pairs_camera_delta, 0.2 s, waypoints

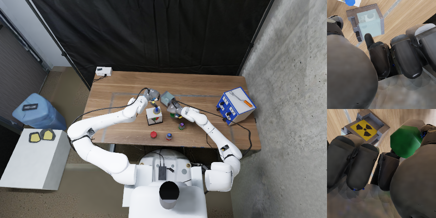R 81 43 1346, 24 30 92, 57 73 -38, 46, tips -62 -138 229, -59 -196 229, -27 -140 130, -8 -146 122, 9 -152 116. L -50 -42 1228, -1 48 88, 11 -87 48, 42, tips -63 146 219, -63 199 219, -28 152 127, -8 157 118, 9 162 111. Camera 1314, 1 -47 -88

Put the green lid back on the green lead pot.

R: position x=+31 y=+9 z=-19 rotation rx=+0.0 ry=+0.2 rz=-0.5 grip=-46 | L: position x=+0 y=+0 z=+0 rotation rx=+0.1 ry=+0.0 rz=+0.0 grip=+2 thumb thumb_x=+0 thumb_y=+0 thumb_z=+0 index index_x=+0 index_y=-1 index_z=+0
